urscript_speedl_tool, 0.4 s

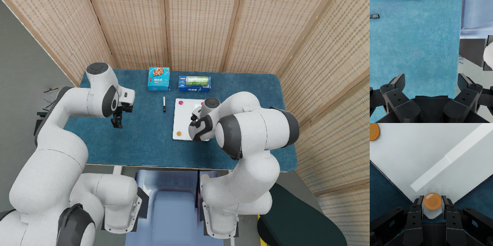R 140 1086 506, 0 100 0, 69 0 72, 28. L -270 825 456, 0 100 -1, -4 -1 -100, 85. Camera 1124, 2 88 47, 100 -2 0

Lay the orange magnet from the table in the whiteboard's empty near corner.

speedl(in_tool([0.000, 0.000, 0.026, 0.00, 0.00, 0.00]), a=5) # right
rq_move(255) # right
speedl(in_tool([0.000, 0.000, 0.000, 0.00, 0.00, 0.00]), a=5) # left
rq_move(0) # left
